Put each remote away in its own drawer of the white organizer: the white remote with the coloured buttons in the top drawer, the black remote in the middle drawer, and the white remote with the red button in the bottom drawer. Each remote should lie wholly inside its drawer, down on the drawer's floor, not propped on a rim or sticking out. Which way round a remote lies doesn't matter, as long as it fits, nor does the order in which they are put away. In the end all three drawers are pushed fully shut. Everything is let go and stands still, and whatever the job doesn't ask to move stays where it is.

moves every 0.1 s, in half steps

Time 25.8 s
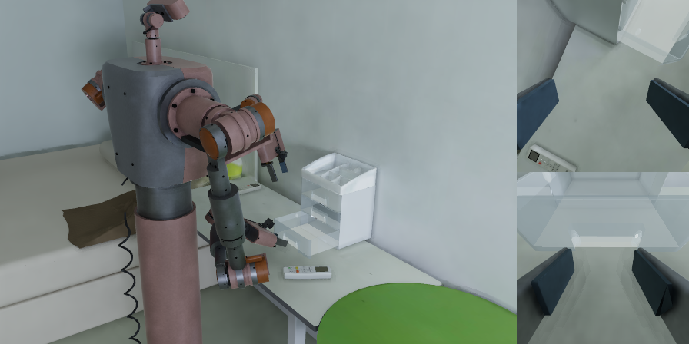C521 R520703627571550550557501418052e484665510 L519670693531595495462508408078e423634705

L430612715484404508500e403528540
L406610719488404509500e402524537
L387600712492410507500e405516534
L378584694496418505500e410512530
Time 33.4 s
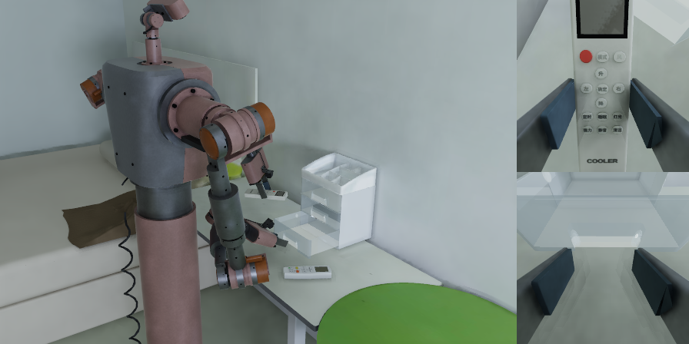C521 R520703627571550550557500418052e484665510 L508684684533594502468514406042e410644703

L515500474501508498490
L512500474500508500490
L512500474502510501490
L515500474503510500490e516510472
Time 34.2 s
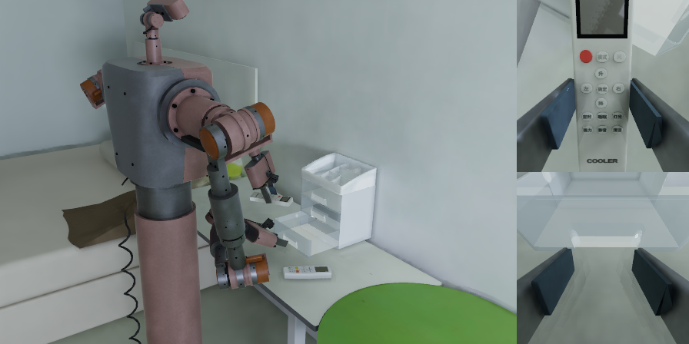C521 R520703627571550550557500418052e484665510 L513685674533594500456516412042e416645696

L516500475503510500490e515506476
L516500475502510501490e516506472
L516500472500508500490
L516500475501508498490
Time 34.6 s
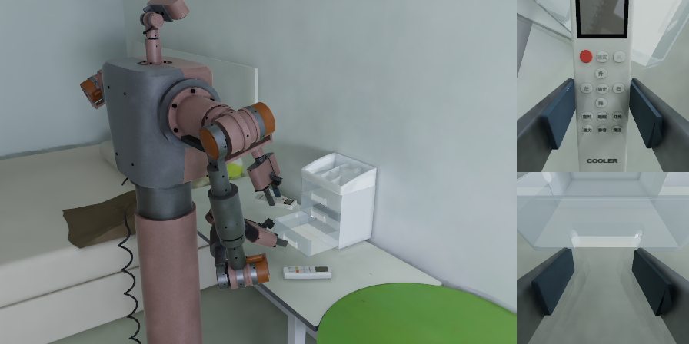C521 R520703627571550550557500418052e484665510 L516685669533594499450517415042e419646692

L514502478501508498490
L514500478500508500490
L516500479500508500490
L518500476501510498490e516500479
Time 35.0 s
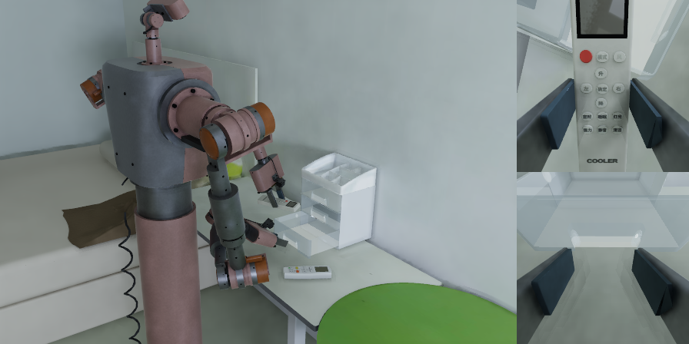C521 R520703627571550550557500418052e484665510 L519685664534594498445518419042e422645691

L518500476503510500490e517500478
L516500475502508501490
L518502476500508500490
L518500476501510498490
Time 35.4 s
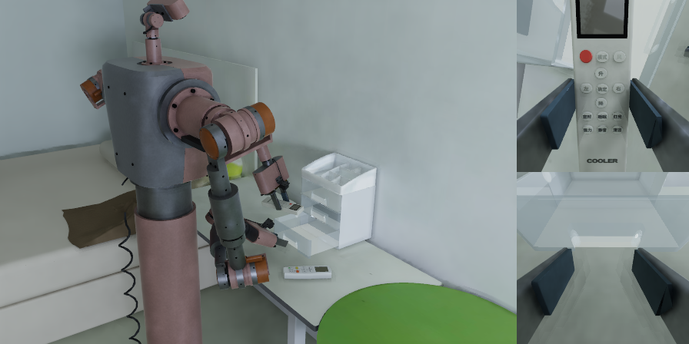C521 R520703627571550550557500418052e484665510 L523686660534594497439519423042e426644687

L516500479501508498490
L516500479500508500490
L517500478502508501490
L518500476503508500490
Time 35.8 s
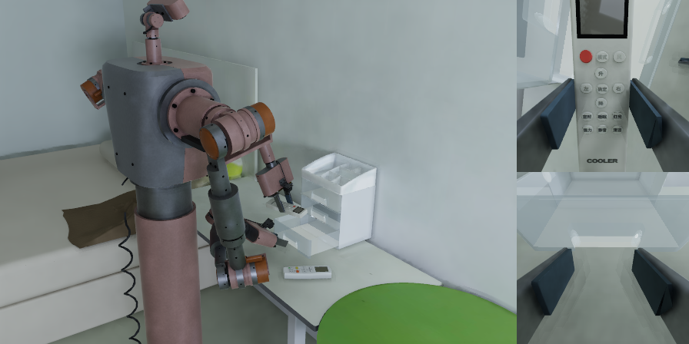C521 R520703627571550550557500418052e484665510 L526686655533594496435520427042e429643685

L518500473501510498490
L516500475500510500490
L518500476500510500490
L518500476501508498490e516496479
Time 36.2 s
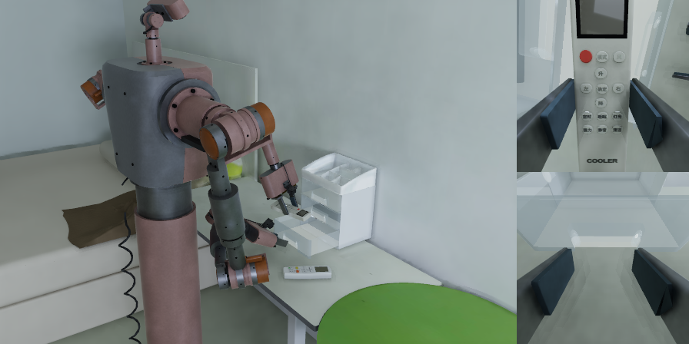C521 R520703627571550550557500418052e484665510 L529686650533594494430521432042e432641683

L516500479503508500490e513498480
L514500481500508500490
L513500482500506500490
L512500484500506500490
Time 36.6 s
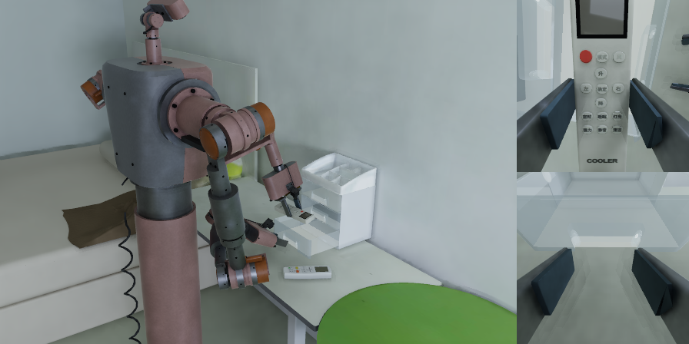C521 R520703627571550550557500418052e484665510 L532686647533594493426521436043e435640680

L511498486
L510500487501504498490
L510500487503506500490
L507500488
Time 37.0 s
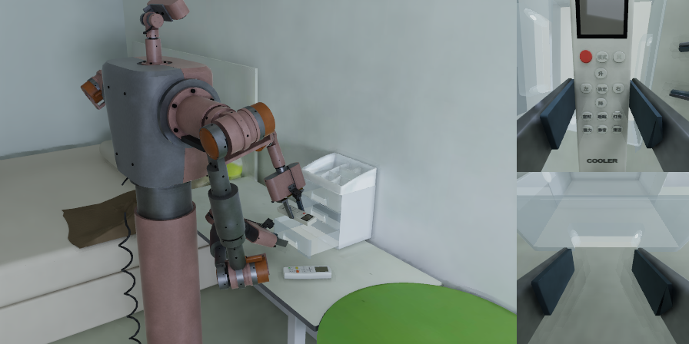C521 R520703627571550550557500418052e484665510 L534686644533594493424522439043e437639679

L508498489500504500490
L507498490
L506500492
L506500492500502500490
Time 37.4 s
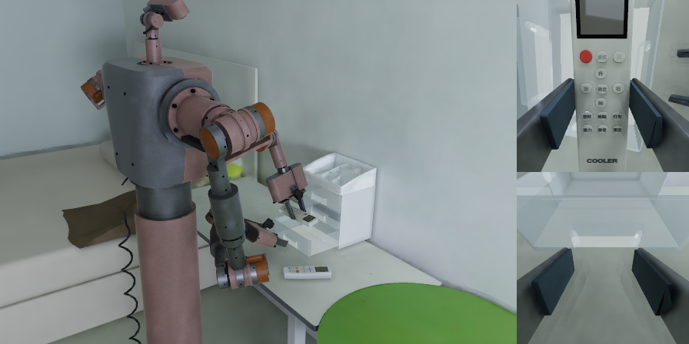C521 R520703627571550550557500418052e484665510 L535686642533594492423522440043e438638678

L505500494
L505498494500504500490
L505498494
L504498495
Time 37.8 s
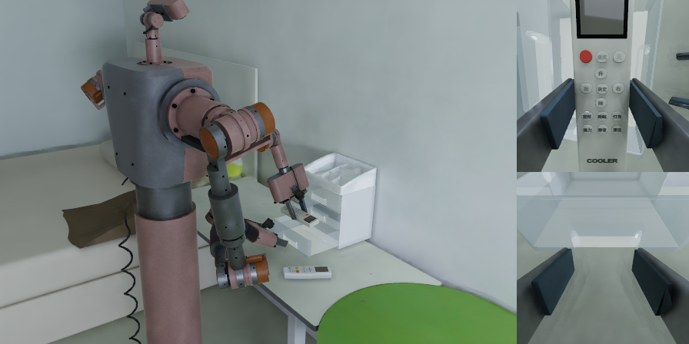C521 R520703627571550550557500418052e484665510 L536686641532594492422522442043e439638677

L504500495
L504500495501502498490
L504500495
L504500495
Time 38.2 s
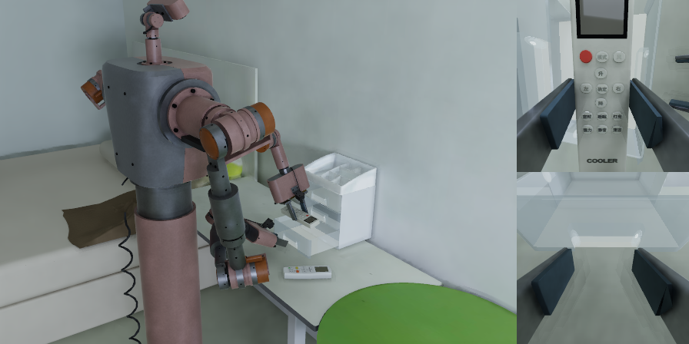C521 R520703627571550550557500418052e484665510 L536687640533594492421522442043e440637677

L504500495500502500490
L504498495
L504498495
L504500495500502500490
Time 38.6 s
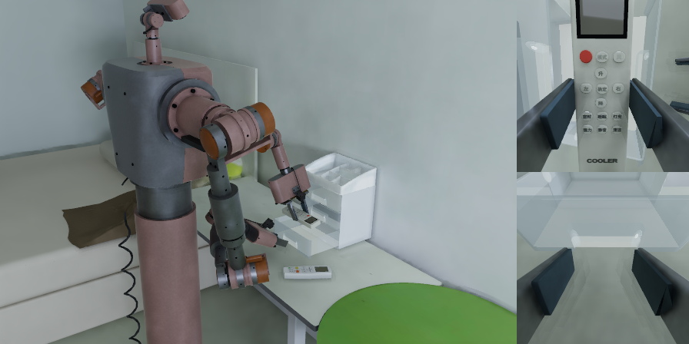C521 R520703627571550550557500418052e484665510 L537686639533594492421522443043e440637676

L504500495
L502500497
hold
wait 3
L503510500
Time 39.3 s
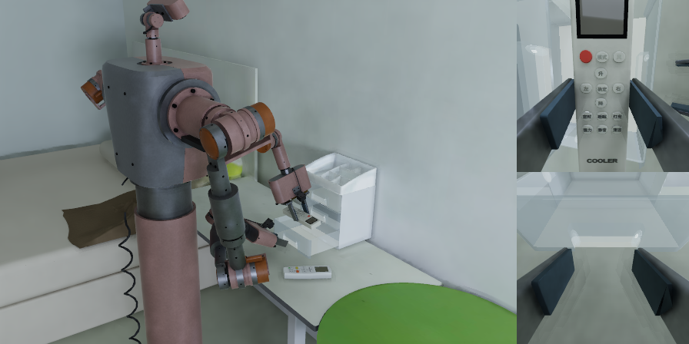C521 R520703627571550550557500418052e484665510 L538687639533594491420522444043e441637676

L506522502
L505528504
L504530505
L504530505
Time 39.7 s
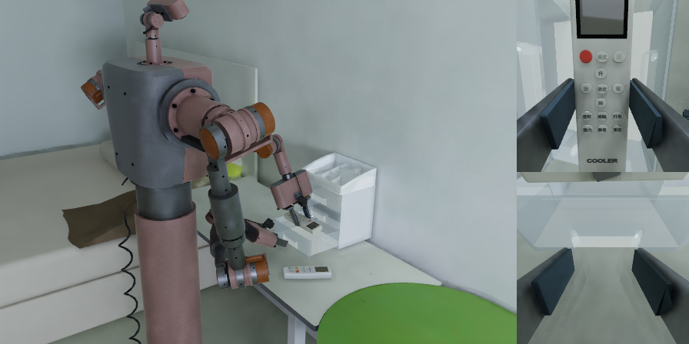C521 R520703627571550550557500418052e484665510 L539692639533594491420522444043e440637675

L503520502
L503520502
L502526504
L505528504
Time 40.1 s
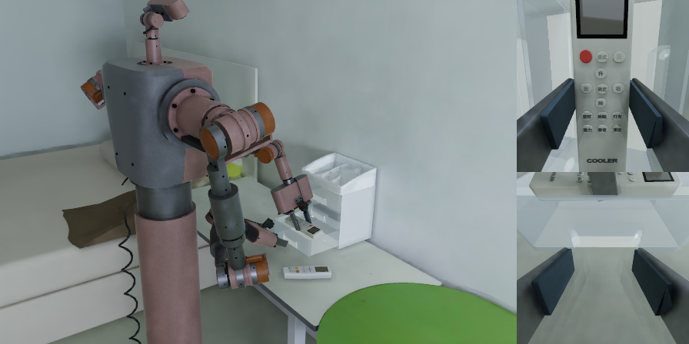C521 R520703627571550550557500418052e484665510 L540697640533594491420522444043e440638675

L505530504
L504530505e495508486
L503520502e495508486
L503520502
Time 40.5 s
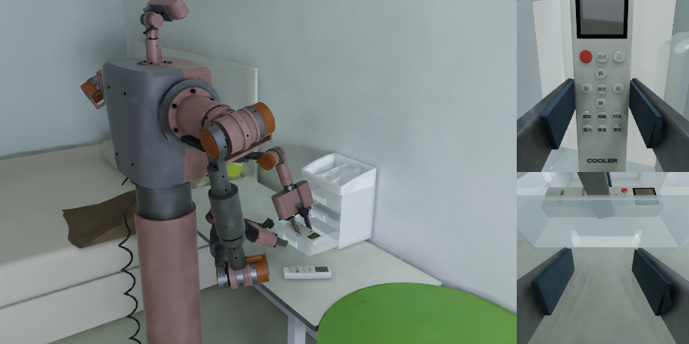C521 R520703627571550550557500418052e484665510 L541702641532594491420522444043e439639673

L505526504
L502516501500502500514
L499506502500502500512
L500500500500500500507
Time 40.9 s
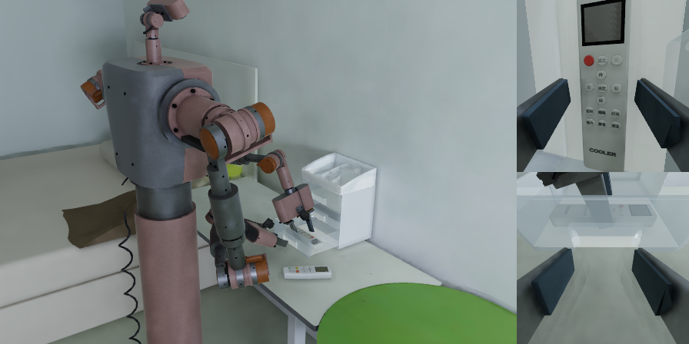C521 R520703627571550550557500418052e484665510 L541705641532594491420523445056e439639672

hold
hold
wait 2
L494466495
L487434490
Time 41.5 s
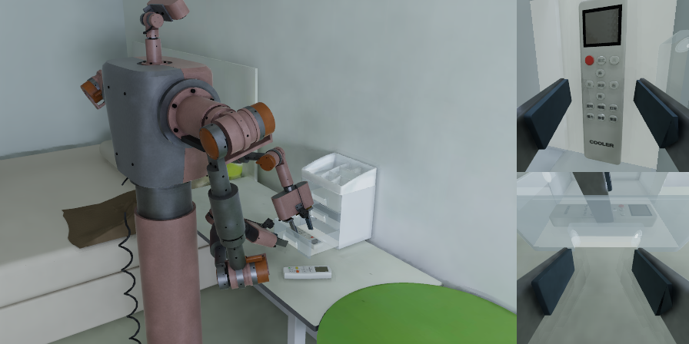C521 R520703627571550550557500418052e484665510 L540701640532594491420522445055e439639673

L486420492
L485420494
L474428521
L463434547
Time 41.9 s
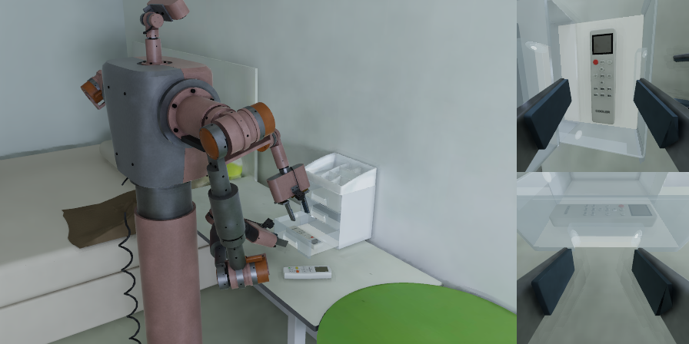C521 R520703627571550550557500418052e484665510 L535685642533594491420522445055e438638677

L455440564
L453446570
L455446571500500500523
L455446571500500500523
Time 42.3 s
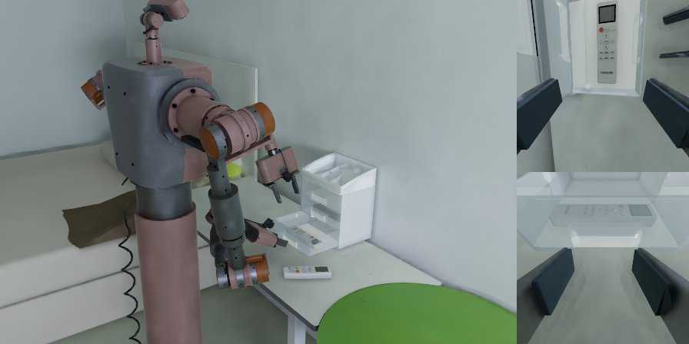C521 R520703627571550550557500418052e484665510 L525673656532594491420522445075e433638689

L455446571500498500506
L455446571
L455446571e469480564
L453444570e469478564
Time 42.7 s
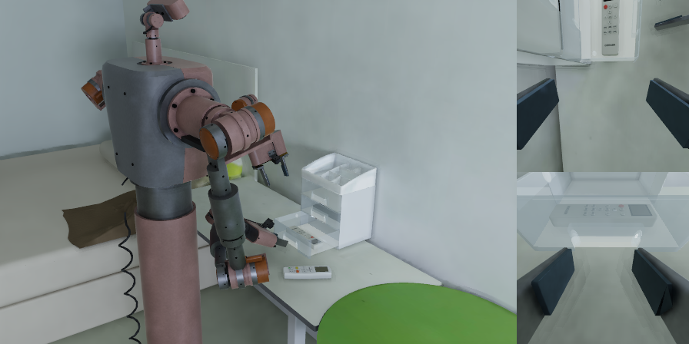C521 R520703627571550550557500418052e484665510 L516662670532594491420522444078e428636699

L472468544
L494490515
L500500500
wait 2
R521504516
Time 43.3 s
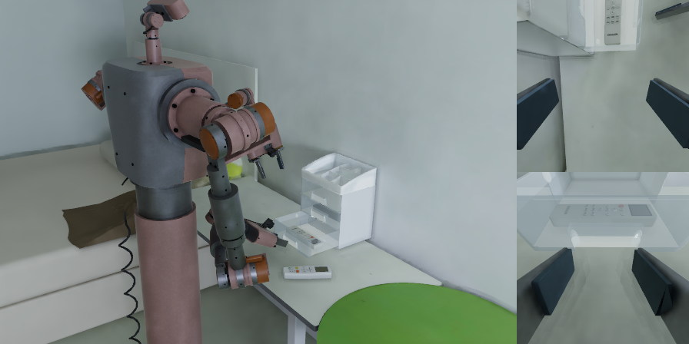C521 R521703628571550549557500418052e485665511 L513659675532594491420522444078e426634703

R541508528
R547504530
R543500529
R549498534
